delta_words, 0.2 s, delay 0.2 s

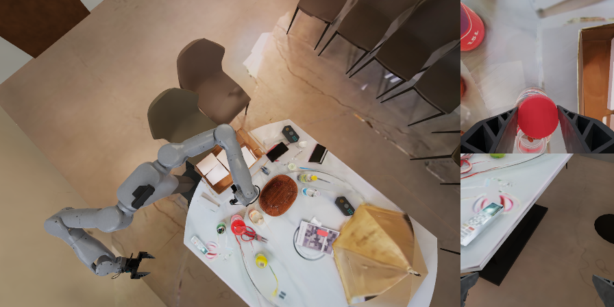R -480 1242 -489, 78 57 -26, -30 -3 -95, 82. L 41 1191 -75, -14 98 -11, -62 0 78, 29. Camera 1427, 0 99 15, 100 0 0

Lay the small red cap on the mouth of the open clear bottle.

L right 54 up 9 away 35 ccw 1 close 14
